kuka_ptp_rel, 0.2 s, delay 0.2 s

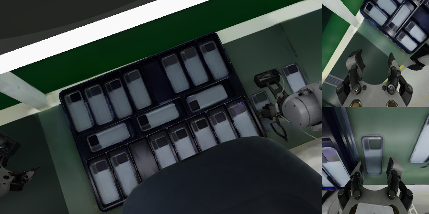R joints -136 42 77 -123 45 18 -10, 241 -377 24, 21 0 -98, -2 -100 0, 69. L joints 20 10 -10 -120 15 -28 -38, 334 340 205, 32 -38 -87, -77 -64 -1, 68. Camera 193 19 1003, 18 -7 -98, -37 -93 0

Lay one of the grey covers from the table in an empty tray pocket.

R: PTP_REL {A1 -0.45, A2 -0.09, A3 0.33, A4 0.35, A5 0.06, A6 -0.08, A7 0.10}
R: GRIP(38.2)
L: GRIP(68.0)
